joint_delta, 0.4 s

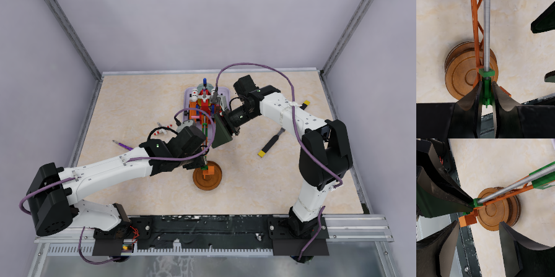R joints 25 105 83 -51 -57 -18, 263 -28 164, -22 83 -52, 69 -24 -68, 54. L joints -55 80 56 -30 -13 -58, 208 20 124, 50 -35 -79, 0 -91 41, 12. Camera -114 -18 855, 49 2 -87, 0 -100 -2

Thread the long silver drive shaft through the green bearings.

R500500500500500500499 L510508507503505511488
